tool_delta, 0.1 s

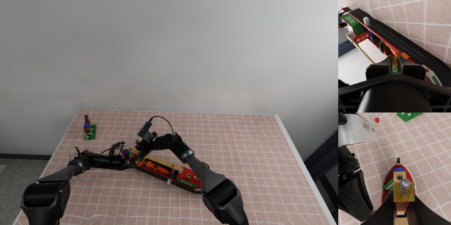R -148 715 483, -70 64 31, 40 -1 92, 10. L -177 798 430, 77 61 21, -64 72 28, 11. Camera 890, 0 71 70, 100 0 0

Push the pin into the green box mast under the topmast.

R496502504499501500490 L500500500500500500489
